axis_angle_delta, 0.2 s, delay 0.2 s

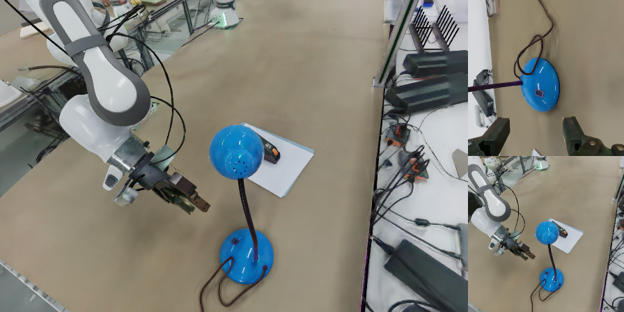R 597 -348 123, 70 -2 -71, -71 3 -70, 64. Camera 851 -542 648, -35 55 -75, 90 42 -12

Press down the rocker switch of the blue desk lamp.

position: 0.3 -0.2 -0.2; rotation: 0.07 -0.45 -0.89 0.1; gripper: 6.4
